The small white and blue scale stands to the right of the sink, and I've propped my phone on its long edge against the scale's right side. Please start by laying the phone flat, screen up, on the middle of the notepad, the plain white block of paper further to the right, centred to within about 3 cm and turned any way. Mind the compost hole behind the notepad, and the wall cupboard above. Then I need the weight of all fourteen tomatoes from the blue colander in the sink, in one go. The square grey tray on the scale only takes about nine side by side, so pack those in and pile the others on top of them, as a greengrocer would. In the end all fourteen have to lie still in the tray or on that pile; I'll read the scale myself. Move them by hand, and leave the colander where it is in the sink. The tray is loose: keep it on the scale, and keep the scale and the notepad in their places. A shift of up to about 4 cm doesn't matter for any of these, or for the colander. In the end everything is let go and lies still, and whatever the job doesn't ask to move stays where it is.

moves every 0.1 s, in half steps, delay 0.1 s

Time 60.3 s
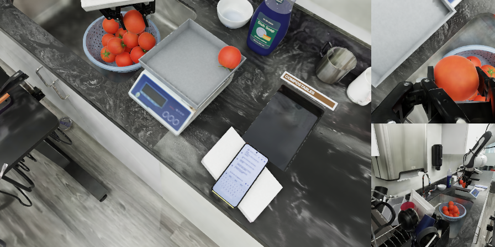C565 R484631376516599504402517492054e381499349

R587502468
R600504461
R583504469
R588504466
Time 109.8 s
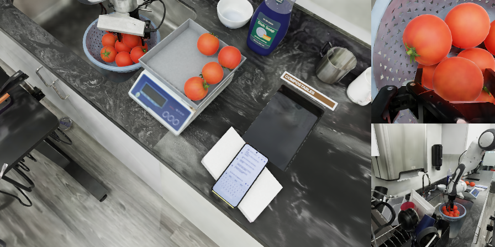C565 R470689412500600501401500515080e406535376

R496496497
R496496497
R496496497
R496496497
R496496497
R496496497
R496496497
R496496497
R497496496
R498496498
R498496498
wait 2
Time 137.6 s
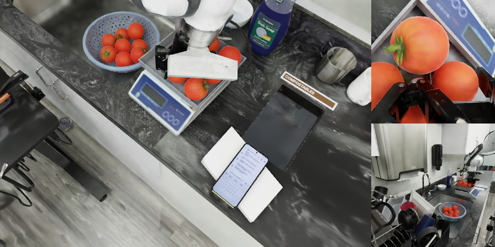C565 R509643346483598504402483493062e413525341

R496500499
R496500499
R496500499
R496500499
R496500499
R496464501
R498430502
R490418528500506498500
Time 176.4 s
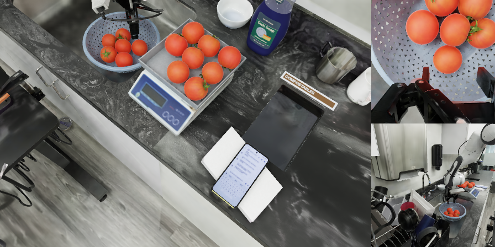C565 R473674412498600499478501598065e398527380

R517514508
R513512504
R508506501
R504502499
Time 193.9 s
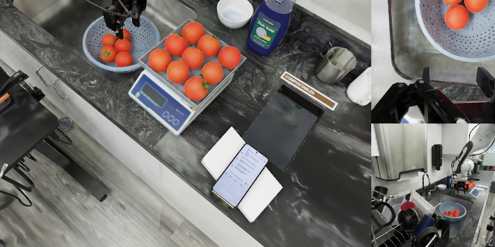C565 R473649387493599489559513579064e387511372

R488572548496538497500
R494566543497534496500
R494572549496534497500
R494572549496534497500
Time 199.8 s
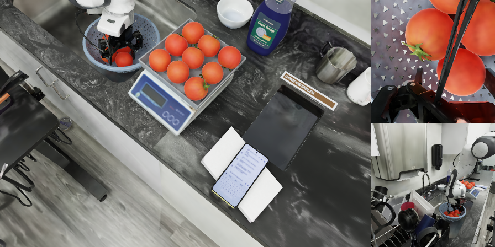C565 R461697397490598485587516547079e396541392

R511522507
R510520503
R508516501
R504510501
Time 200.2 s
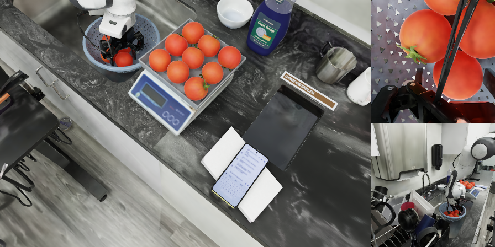C565 R462699398489598486587516547079e397543392

hold
hold
R498494502
R498494500
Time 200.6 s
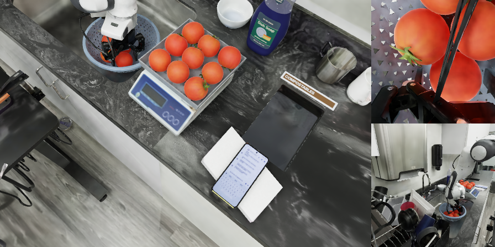C565 R462700398490598486587516547079e398544392

R498494498
R496494499
R496496499
R496496499
R496494499
R496496499
R496496499
R496496499
R496496499
R496496499
R496496499
R498496498
R498496498
R500496498
hold
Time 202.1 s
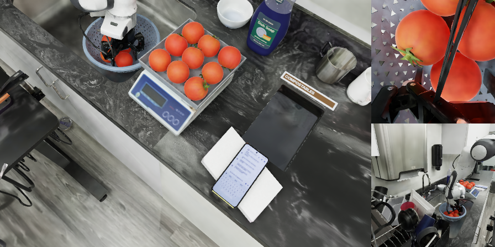C565 R462700398490598486587516547079e398544392

hold
hold
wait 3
R500502500500500500460
R500502500500500500460
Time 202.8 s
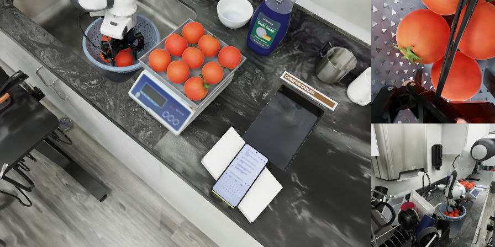C565 R462699398490598486587516547078e398544392

R500502500500500500460
R500502500500500500460
R500502500500500500460
R500502500500500500460
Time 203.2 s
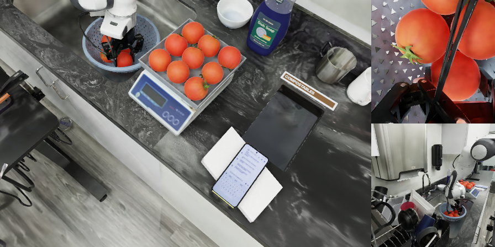C565 R462699398490598486587516547060e398543392

R500502500500500500460
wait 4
R503468504
R507434507
R517396506
R521368503500496500490
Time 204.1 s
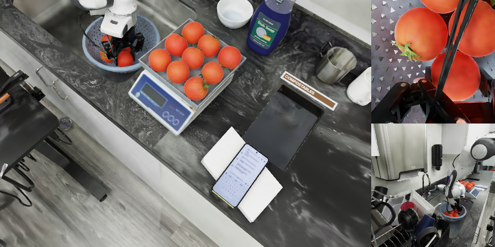C565 R463697398491599486587515547059e397542392

R531348490500492500490
R537340475498486498490
R539340463497482496490
R541342456497480496490
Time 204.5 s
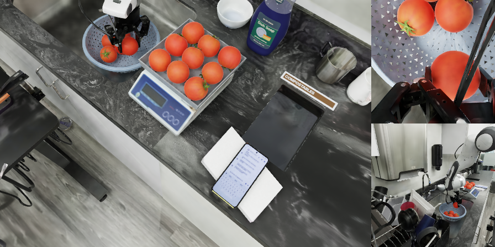C565 R469680399493599486586513549059e393532390

R541346456496478497490
R541348456496478497490
R545350458496478497490
R547352458495478495490
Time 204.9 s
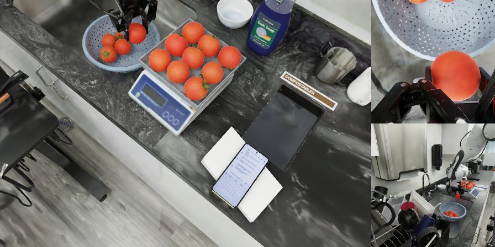C565 R479656392499599484581510558059e388519382

R557358454495476495490
R566362449495476493490
R581374443495476493490
R597386439495476493490
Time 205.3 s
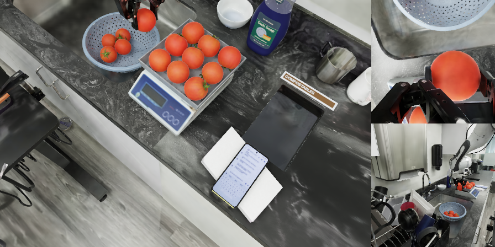C565 R487639386504599484576507565059e384512376

R601412438495478495490
R601436438493480495490
R597452441493482495490
R573470460492486497490
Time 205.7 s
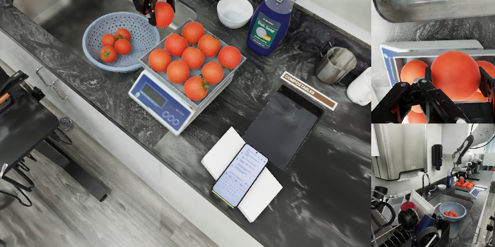C565 R499625378510598485569504572059e386510371

R578484464492486497490
R586494462492486497490
R599498457492486497490
R584500463492490497490
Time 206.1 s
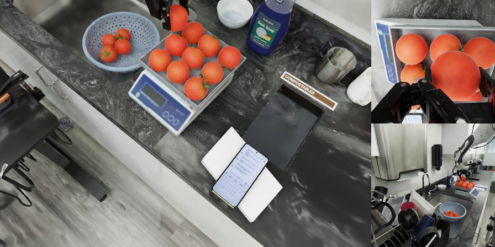C565 R509621371514598485564503576059e390511369

R588502462494488497490
R590502464496488499490e563548486
R602500462497486496490
R587500468498490498490
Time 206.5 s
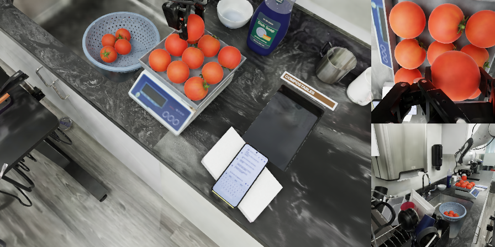C565 R517622365517597483561503579059e395515368

R577516472498490498490
R566530481498492498490
R561538488498492498490
R552542493498494498490
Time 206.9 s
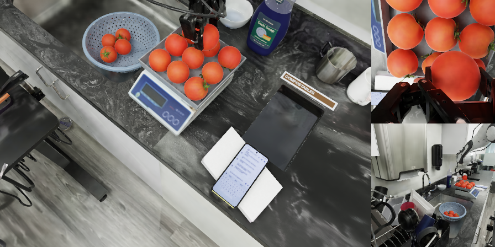C565 R527623359518597483558503582059e402520365

R544540498
R538534501
R533528504
R531516504
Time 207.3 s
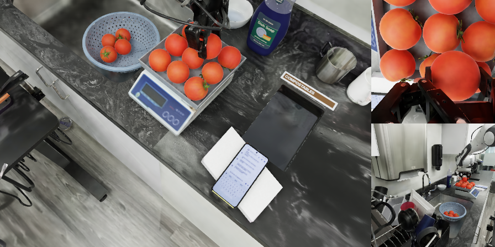C565 R529630358518597483557504582059e405524366

R529514502
R529514502
R529518502
R527522503
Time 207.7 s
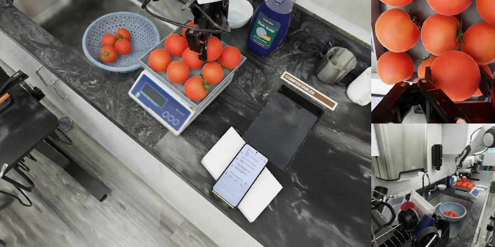C565 R529631358518597482557504582059e406526366

R525520503
R523518503
R521516503
R521516503
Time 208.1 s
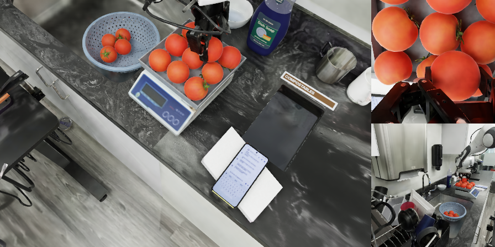C565 R530632358519597483557504582059e406526366

R518514502
R514512500
R508508497
R505506495
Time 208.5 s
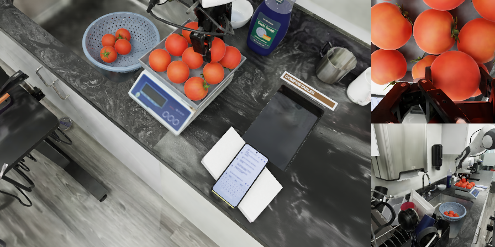C565 R532633359520597483556503583059e408528366

R501506496
R501504496
R499504496
R499504496500500500518
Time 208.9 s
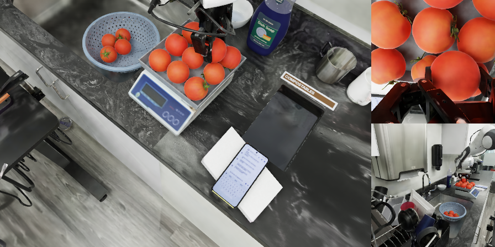C565 R532633359520597483556503583059e408528366

R499504496500500500518
R499504496500500500518
R502500498498500500512
R502492502
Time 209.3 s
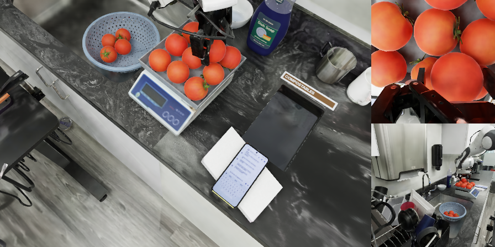C565 R532635358519597483556503583076e409529366

R503486504
R501486504
R498490500
R496492499
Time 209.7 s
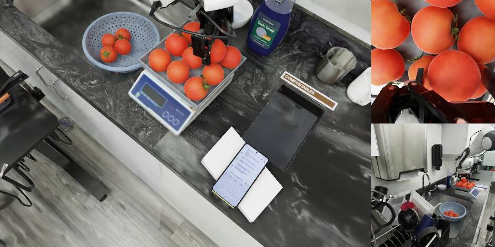C565 R533635358520597483556503583077e409530366

R494494499
R494496497
R494496497
R488462502
R483428506
R458420522501488506500
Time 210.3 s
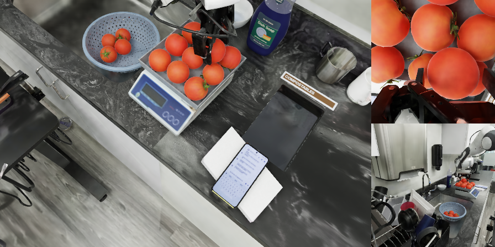C565 R534633358520596483556503583077e408529366

R436426535504478512500
R413456544506466515500
R397482546506460517500
R408498536504466516500
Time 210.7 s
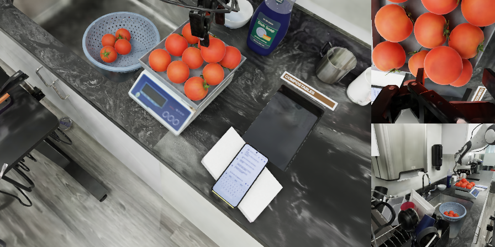C565 R528622364519597486547503588077e403522365

R404506537504464516500
R403510541504462516500
R414508536504466514500
R410514538504466514500
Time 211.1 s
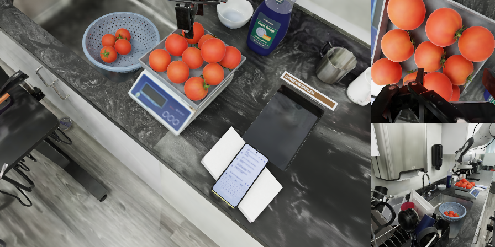C565 R518623370513599491530504595077e398516364

R408520538506464513500
R412524536506466513500
R412532538506460513500
R412538540506456515500
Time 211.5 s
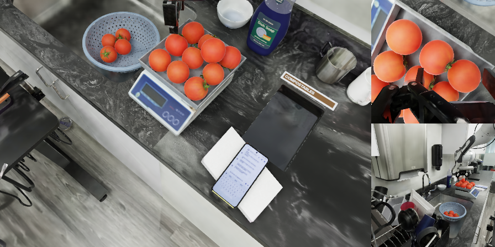C565 R507626376507600495514504599077e395512363

R414544539508452517500
R416550539508450517500
R418554537511450519500
R420558537511450519500
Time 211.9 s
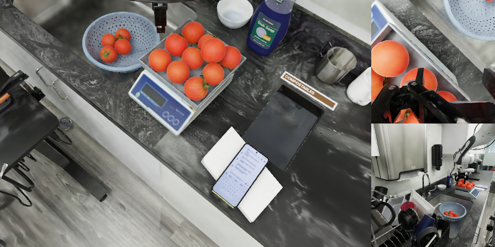C565 R496633382500600498489502599077e393511362

R439540526510466515500
R443544528510468515500
R441552530510466515500
R451548527510470513500
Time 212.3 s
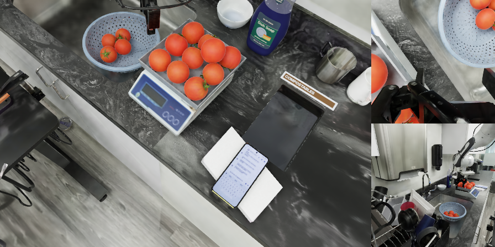C565 R487639387493600500469498595077e394511362

R447560527508468515500
R445566529508464515500
R453560526508470513500
R449566529508468515500
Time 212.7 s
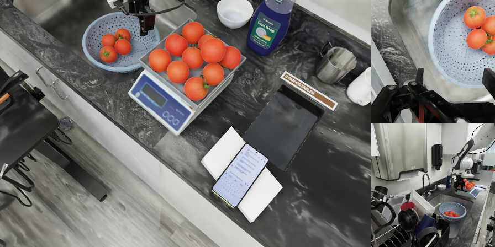C565 R479646391486599501453493588077e395513363

R448568531508466515500
R455560526508472513500
R451564529508470515500
R448568531508466515500
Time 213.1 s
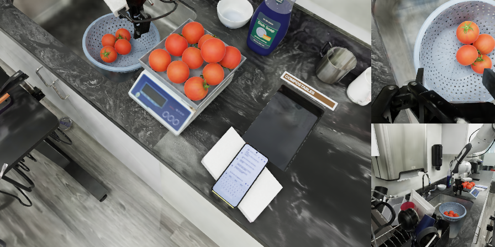C565 R473653395480598500441488580077e397515365

R455558528508470513500
R454562530508468515500
R456562530508468515500
R461558527508470513500
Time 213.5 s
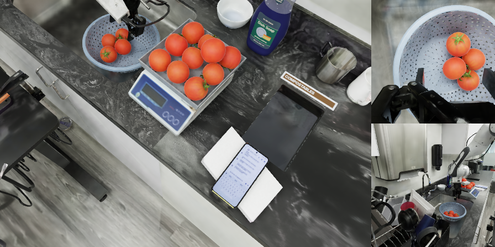C565 R464662399473596498429481567077e400519367

R471556522506476511500
R480552515503484508500
R485546510503488506500
R491542507503490506500
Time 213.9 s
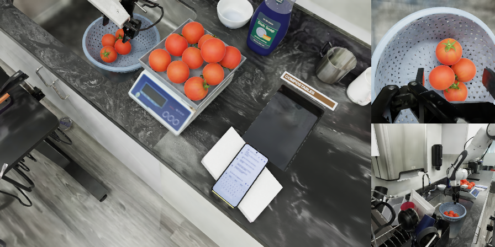C565 R459669402468595497422476558077e401522369

R495536507503492504500
R499534508502494502500
R499532506
R499532506502494502500
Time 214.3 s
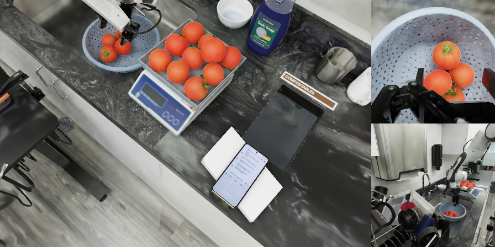C565 R456672403466594496421474555077e403525370

R499532506502494502500
R503528506
R507524505
R509520505
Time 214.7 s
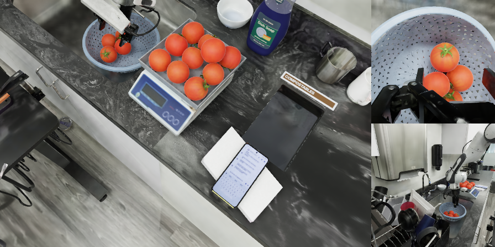C565 R455674403465594496420473553077e403526371

R509516505
R508516503
R508516503
R508514501
